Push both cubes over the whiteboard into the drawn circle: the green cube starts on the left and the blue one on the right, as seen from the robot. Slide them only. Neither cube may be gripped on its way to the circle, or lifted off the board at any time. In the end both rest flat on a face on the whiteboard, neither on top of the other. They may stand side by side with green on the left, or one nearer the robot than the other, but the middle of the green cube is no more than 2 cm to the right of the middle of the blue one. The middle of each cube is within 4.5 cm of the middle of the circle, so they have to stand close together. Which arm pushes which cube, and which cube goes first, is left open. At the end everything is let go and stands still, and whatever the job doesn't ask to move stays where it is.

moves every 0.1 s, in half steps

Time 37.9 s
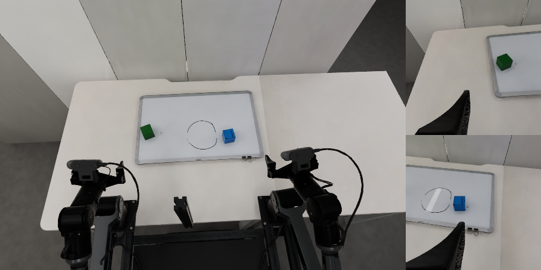C562 R568675325483555581598500521100 L426679318494556582600506504100

R496498507494498501460 L502496510494500498460
R492494516488498498460 L505494517489500494460
R484492536476496498460 L510490539479500488460
R479486555468494498460 L513480557474498484460
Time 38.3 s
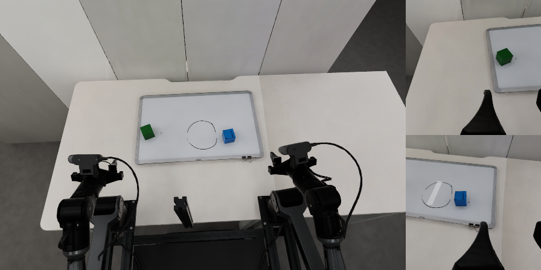C562 R567676328482564575598501522046 L426679321495564576600504504045

R471490574463492498460 L515482579470496480460
R466494589462492500462 L517488594466494478463
R462510601460492501478 L514506607463492475479
R460522606459492500500 L511518613462490474500
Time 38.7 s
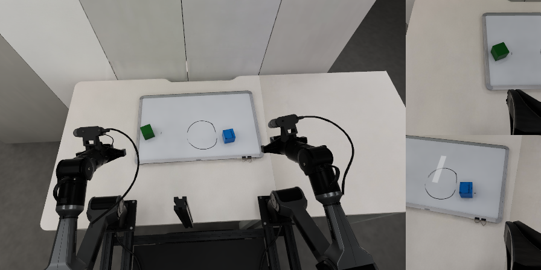C562 R562678341480581555597506525000 L428680335501580560600494507000

R461544611459492500500 L509538616463488472500
R463558612459494500500 L505552617463488475500
R461578608460494501500 L500574617465486477500
R464592605460496501500 L499588615464484478500
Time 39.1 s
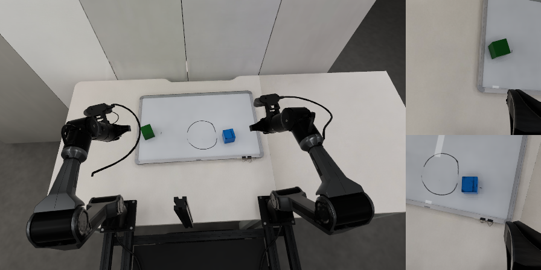C562 R556690358480593530596512525000 L429690352509592538597484517000

R466610596460496501500 L497604606465482479500
R468618587462496502500 L497614596467482481500
R470624571466498503500 L495620581468480482500
R475624559469498503500 L496622569470480483500
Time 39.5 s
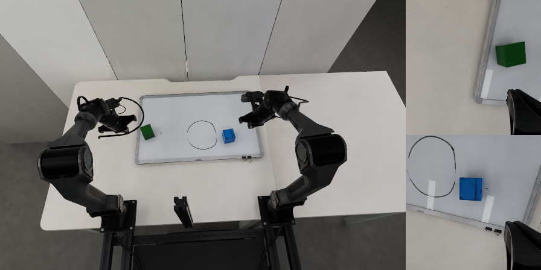C562 R551710369480598506595519523000 L428710366515597518594480529000

R482610544475500503500 L494608552477482487500
R485594534479500501500 L496594540480484489500
R491566524486500501500 L497566529488488493500
R495546519492500501500 L498546522492490494500
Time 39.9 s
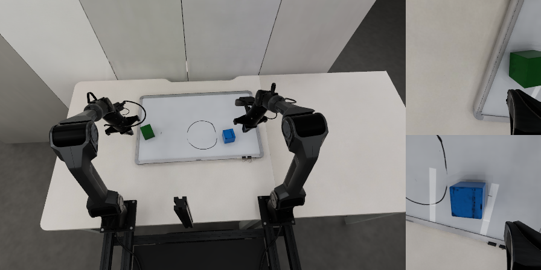C562 R549725373480598492595522521000 L427726371519598507590480538000

R496524515 L500524516497492497500
R497510513 L500510513500494497500
R498502512 L501500511
R500500510 L500500510
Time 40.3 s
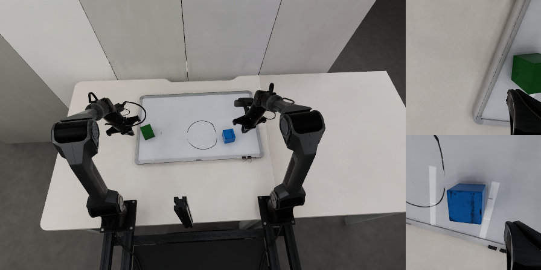C562 R549727374480598491595522520000 L427728371520598506590479539000

R498500509 L500500510
R499500507 L501500508
R501502506 L501500506
L499500504
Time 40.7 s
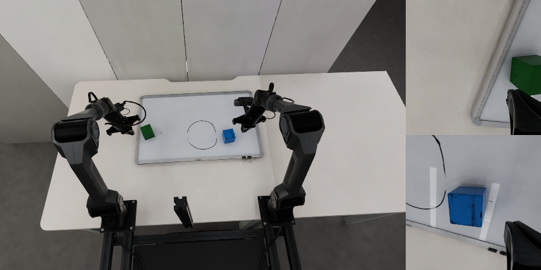C562 R549727375479597492595522521000 L427728372521598506589479540000

hold
hold
hold
hold
R497520500 L505528507
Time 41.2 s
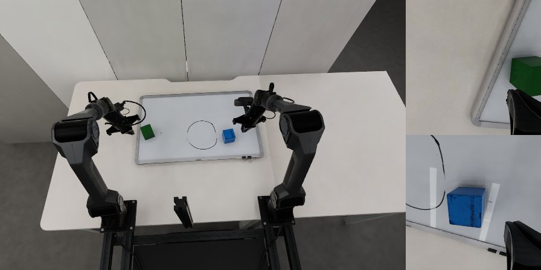C562 R549728375479597492595522521000 L427728373521598507589478541000

R493540499 L508558512
R493542499 L510558513
R488550493 L523556513
R485558487 L534554515502506501500
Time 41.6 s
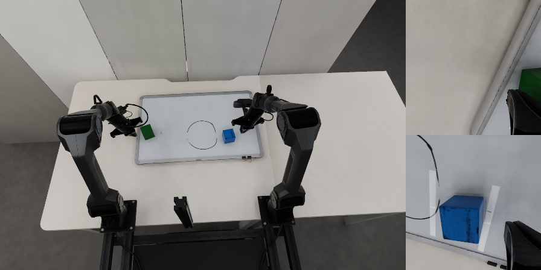C562 R548734377479598494596522520000 L428737375520598507588479543000

R474554484 L543538520502512501500
R468546482 L548520524502516501500
R465528479497502500500 L558506530500528500500
R466516478497506500500 L568500530500536500500
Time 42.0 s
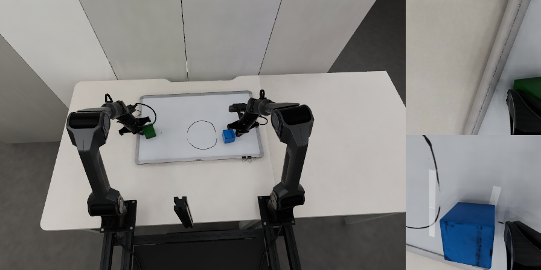C562 R544740376479597494595522521000 L436741380521598507591478535000

R469508478497518500500 L578500525497544500500
R471506476496528499500 L584500517497548500500
R472504477496534499500 L586502511496546502500
R471500479497536500500 L587502507496544502500
